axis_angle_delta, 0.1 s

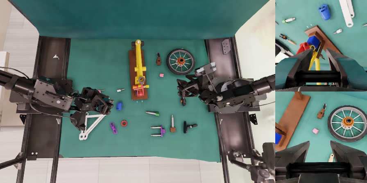R 56 -202 156, 63 36 -69, 41 -91 -10, 44. L -43 144 155, 17 -49 -86, 57 76 -32, 27. Camera -150 25 793, 22 -2 -97, 0 -100 2

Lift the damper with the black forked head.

right position: -2.5 -0.3 -2.3; rotation: -0.32 0.81 -0.49 6.2; gripper: 4.5
left position: -0.6 0.2 0.1; rotation: -0.24 0.84 0.48 8.2; gripper: 2.8
